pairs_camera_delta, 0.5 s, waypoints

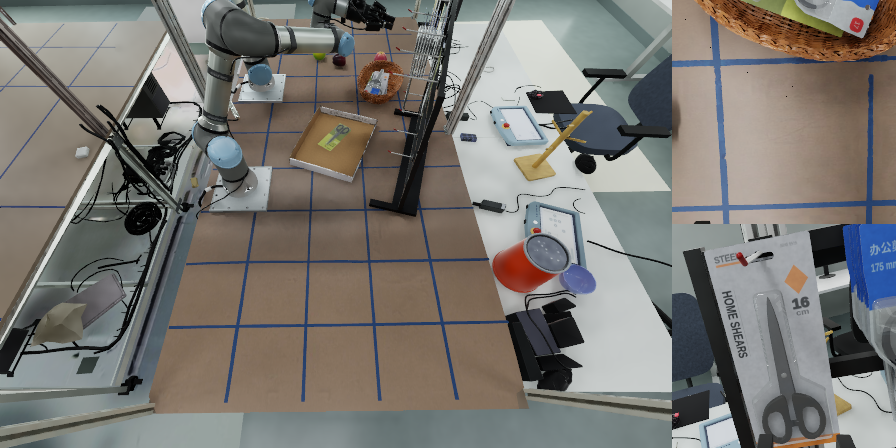R 214 -782 1038, 95 31 7, -27 91 -30, 31. L 34 -987 1281, 1 49 87, 1 87 -49, 87. Camera 997, -1 -48 -87

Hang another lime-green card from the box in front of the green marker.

R: position x=-10 y=+50 z=+29 rotation rx=+21.5 ry=-16.1 rz=+12.4 grip=+1 | L: position x=+0 y=-1 z=+0
